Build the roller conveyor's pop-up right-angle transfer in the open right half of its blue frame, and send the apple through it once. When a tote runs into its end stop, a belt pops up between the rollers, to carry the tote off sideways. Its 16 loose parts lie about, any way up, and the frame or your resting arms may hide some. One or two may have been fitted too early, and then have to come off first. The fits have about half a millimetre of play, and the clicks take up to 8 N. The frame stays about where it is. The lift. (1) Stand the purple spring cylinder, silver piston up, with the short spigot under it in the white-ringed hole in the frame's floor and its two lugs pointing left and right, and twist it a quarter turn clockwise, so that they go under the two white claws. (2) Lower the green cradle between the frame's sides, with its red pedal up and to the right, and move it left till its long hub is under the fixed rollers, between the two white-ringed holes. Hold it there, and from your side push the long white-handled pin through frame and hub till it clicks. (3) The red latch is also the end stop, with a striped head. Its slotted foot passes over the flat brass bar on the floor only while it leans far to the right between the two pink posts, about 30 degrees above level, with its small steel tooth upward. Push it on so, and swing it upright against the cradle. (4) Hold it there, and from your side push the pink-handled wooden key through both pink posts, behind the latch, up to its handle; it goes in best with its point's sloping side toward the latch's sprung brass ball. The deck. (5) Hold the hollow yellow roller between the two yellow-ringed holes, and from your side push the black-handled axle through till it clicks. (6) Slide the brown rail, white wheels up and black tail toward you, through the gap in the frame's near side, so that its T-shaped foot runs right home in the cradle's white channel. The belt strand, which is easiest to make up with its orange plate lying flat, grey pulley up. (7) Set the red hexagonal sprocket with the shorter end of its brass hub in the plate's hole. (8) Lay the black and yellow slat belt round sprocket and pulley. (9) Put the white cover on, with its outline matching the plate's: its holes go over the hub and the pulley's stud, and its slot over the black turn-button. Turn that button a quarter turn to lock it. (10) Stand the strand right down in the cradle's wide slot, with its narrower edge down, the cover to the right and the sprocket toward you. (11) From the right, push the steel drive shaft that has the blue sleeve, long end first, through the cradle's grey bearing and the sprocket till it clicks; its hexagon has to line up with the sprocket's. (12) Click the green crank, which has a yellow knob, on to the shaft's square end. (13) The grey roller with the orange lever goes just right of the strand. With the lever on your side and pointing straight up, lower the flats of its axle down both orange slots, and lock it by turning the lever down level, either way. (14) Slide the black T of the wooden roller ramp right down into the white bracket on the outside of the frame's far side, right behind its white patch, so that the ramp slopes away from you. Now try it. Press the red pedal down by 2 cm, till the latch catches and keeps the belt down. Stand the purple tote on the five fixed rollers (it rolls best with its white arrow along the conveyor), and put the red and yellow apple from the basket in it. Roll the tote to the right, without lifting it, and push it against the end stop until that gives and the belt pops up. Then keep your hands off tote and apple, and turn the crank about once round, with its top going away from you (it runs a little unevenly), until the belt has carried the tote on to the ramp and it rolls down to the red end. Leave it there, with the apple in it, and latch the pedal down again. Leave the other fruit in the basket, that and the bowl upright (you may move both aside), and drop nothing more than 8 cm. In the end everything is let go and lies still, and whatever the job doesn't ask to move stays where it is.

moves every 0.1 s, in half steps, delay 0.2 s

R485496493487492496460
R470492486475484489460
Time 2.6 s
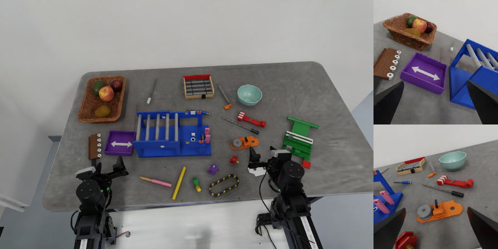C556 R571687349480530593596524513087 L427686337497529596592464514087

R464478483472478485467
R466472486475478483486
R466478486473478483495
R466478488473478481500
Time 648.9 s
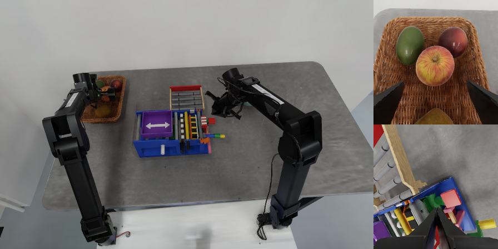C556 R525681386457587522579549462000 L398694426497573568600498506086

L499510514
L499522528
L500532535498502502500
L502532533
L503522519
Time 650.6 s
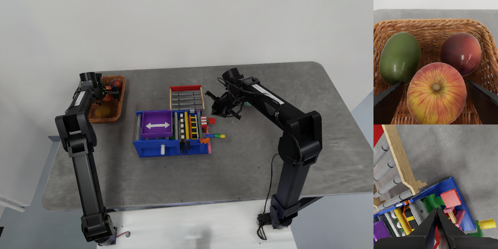C556 R525681386457587522579549462000 L397704439498573569600499504086

L502506498
L502506498
L500504498
hold
hold
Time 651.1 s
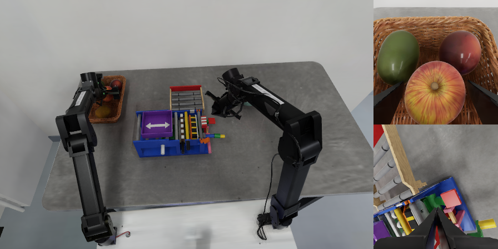C556 R525681386457587522579549462000 L398705438498573568600499504086

L500500500500500498460
L500498500502500500460
L500500500502500500460
L500500500500500500460
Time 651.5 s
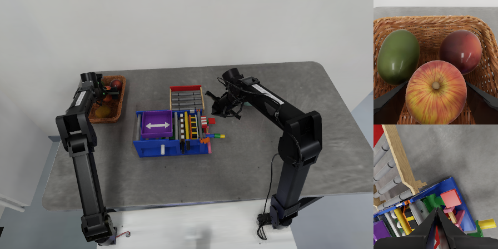C556 R525681386457587522579549462000 L397705438497573568600499505072

L500500500500500500460
L500500500500500500460
hold
hold
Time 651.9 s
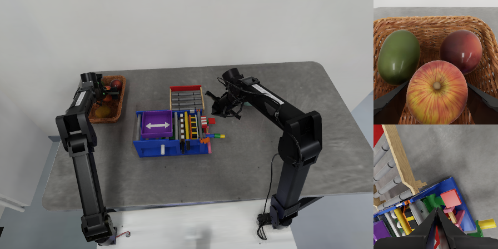C556 R525681386457587522579549462000 L397705438497573568600500505071

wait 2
L500474500
L500450500
L500430502
L499418504
L501422496500500500490
L502430488496500497490
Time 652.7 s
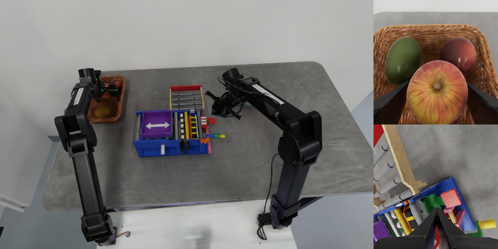C556 R525681386457587522579549462000 L397698438497574567600500505071

L513444462485500495490
L525458441477502494490
L530470434473502493490
L546464449483506495490
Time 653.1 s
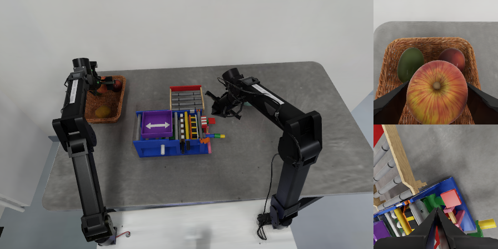C556 R525681386457587522579549462000 L398687434498578563600499505071

L556460459491508496490
L565454465494510497490
L547468478496508499490
L549474478498508500490
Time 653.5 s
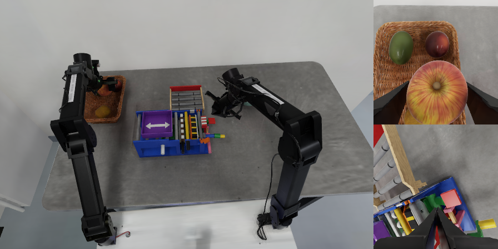C556 R525681386457587522579549462000 L406680425502584554600496502071

L555472475500508500490
L567460476504510501490
L549464488506508501490
L545470486506508501490
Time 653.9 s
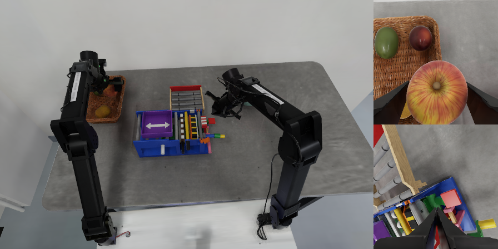C556 R525681386457587522579549462000 L417676420505586551600496496071

L549474476506510501490
L566466471506512499490
L551466487508510499490
L548472482508508499490
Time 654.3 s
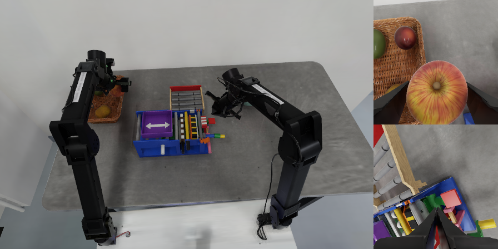C556 R525681386457587522579549462000 L426672415508585552599497490071

L550476470508510499490
L563468465508512499490
L548468480510510500490
L543476475508508499490
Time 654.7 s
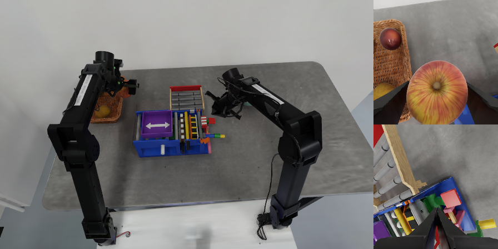C556 R525681386457587522579549462000 L437668410512584554599497483071

L547482466508510499490
L561476456510512500490
L545474474511510498490
L538478470511508498490
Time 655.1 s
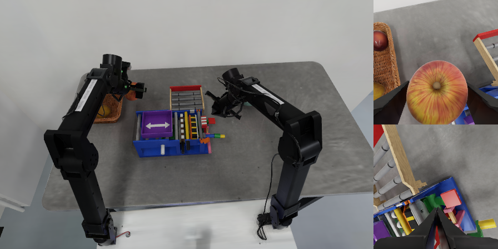C556 R525681386457587522579549462000 L446665403515582555597498477071

L542484461509510497490
L556482447510514500490
L543480467511510498490
L535486466511508498490
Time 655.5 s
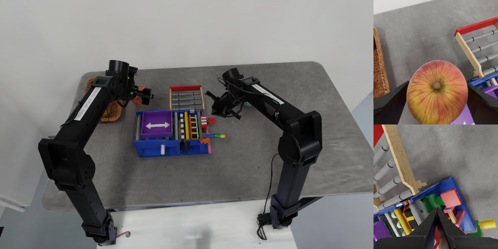C556 R525681386457587522579549462000 L455663395520580557595498470071

L536490456511510498490
L544490447509512497490
L530484469509508497490
L521490473509506497490
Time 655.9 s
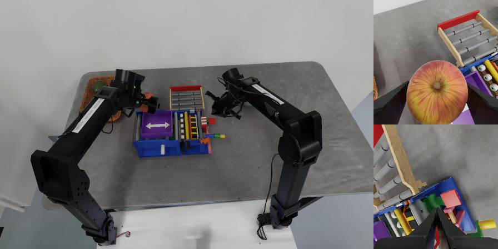C556 R525681386457587522579549462000 L462663386524577558593499463071

L519494471509506497490
L521492471507508497490
L516490479509506497490
L513492482507504497490
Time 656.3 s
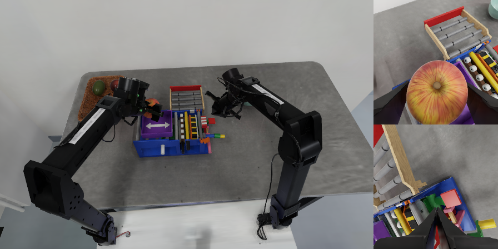C556 R525681386457587522579549462000 L467663379528576559591499459071

L511490486507504497490
L510490490507504497490
L510490490507504497490
L510490490506502499490
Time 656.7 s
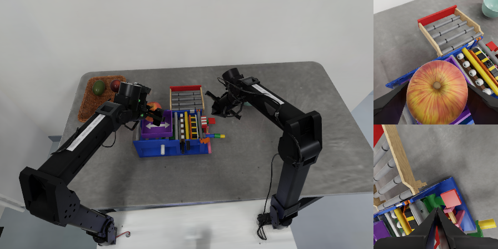C556 R525681386457587522579549462000 L469663376530575560590499456071

L510490490506502499490
L507490493
L502490498
L502490502
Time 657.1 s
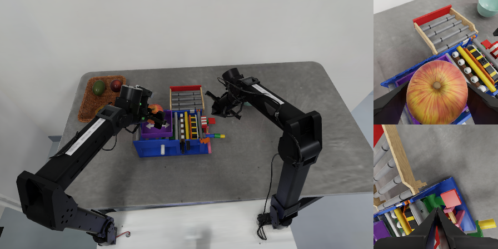C556 R525681386457587522579549462000 L470663373531574560589499454071

L502490502
L502490502
L502492502
L500496502
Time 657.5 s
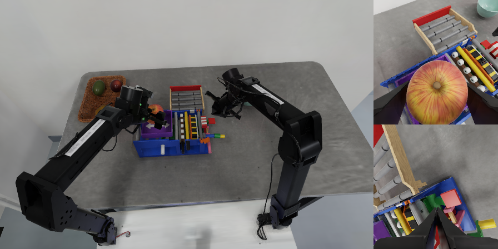C556 R525681386457587522579549462000 L471663373531573560589499454071

hold
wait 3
L500512500
L500522502
L500526502
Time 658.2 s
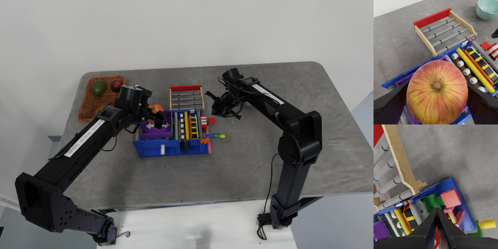C556 R525681386457587522579549462000 L471663373532572561589500454071

L500516502
L500512502
L499514504
L500516502
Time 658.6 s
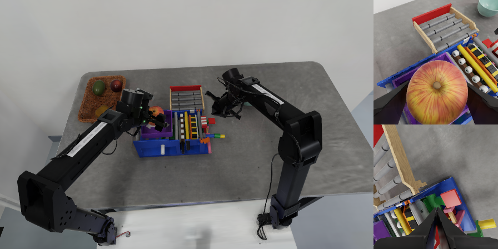C556 R525681386457587522579549462000 L471666373532572561589500454071

L500516502
L500516502
L499512504
L500508502
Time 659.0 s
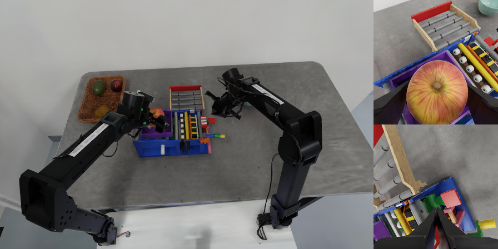C556 R525681386457587522579549462000 L471669373532572561589500454071

hold
hold
hold
hold
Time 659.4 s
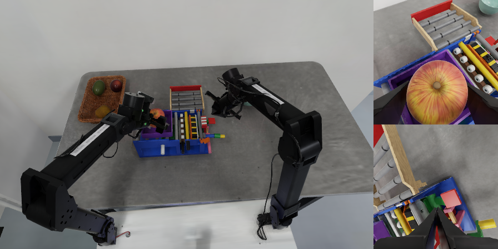C556 R525681386457587522579549462000 L471670373532572561589500454071

L498508500
L498512502
L498514502
L500512502
L500514500
L500514500
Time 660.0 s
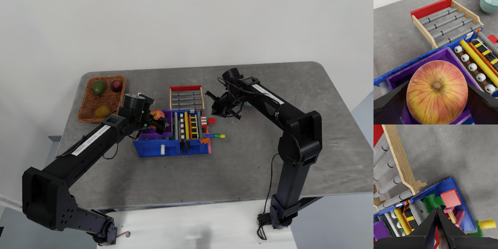C556 R525681386457587522579549462000 L471672373532572561589499455071

L500508502
hold
hold
hold
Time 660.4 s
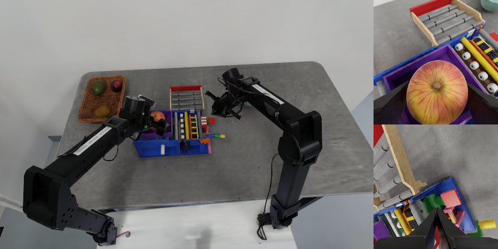C556 R525681386457587522579549462000 L471674373532572561589499455071

hold
L500504500
L500508500
L500512500
L500512500
L500508500
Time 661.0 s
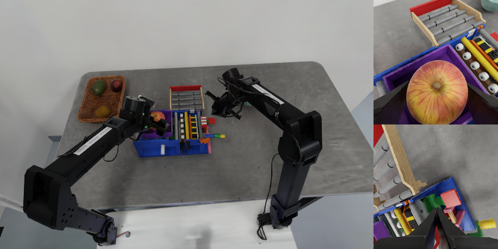C556 R525681386457587522579549462000 L471675374532572561589499455071

L498508498
L499508496
L499508496
L499508496
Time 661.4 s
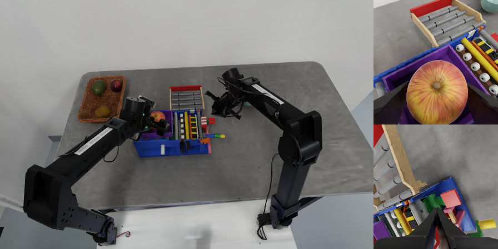C556 R525681386457587522579549462000 L471675374532571562589499455071

L499508496
L499506496
L500500500500500500490
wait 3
L500500500500500500516
L500500500500500500516
L500500500500500500514
hold
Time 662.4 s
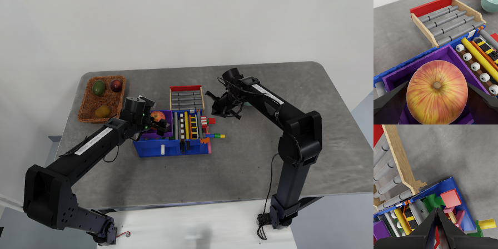C556 R525681386457587522579549462000 L471675374532571562589499455078

hold
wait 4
L492482486
L487466471
L482456462498500502500
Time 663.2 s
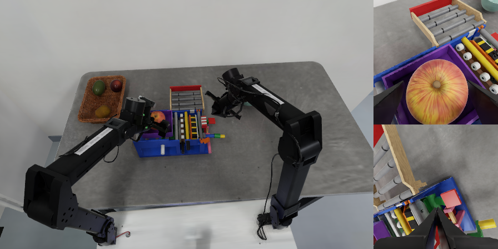C556 R525681386457587522579549462000 L471675374532571562589499455085

L481458460
L483448472495504503500
L487440483493510507500
L491458496490522512500
